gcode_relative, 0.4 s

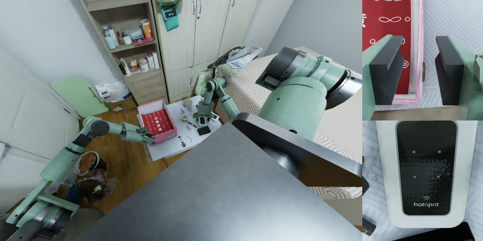R 420 -490 12, 0 0 -100, -62 -78 0, 75. L 481 -103 103, -15 -55 -82, -97 26 0, 24. Base. Head -38 55. Camera 95 -40 787, 45 -34 -82, -61 -79 0

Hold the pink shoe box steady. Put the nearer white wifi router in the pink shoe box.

T1 G91 G1 X0.0 Y0.0 Z0.0 A0.0 B0.0 C0.0 S69.9
T2 G91 G1 X0.0 Y0.0 Z0.0 A0.0 B0.0 C0.0 S15.0
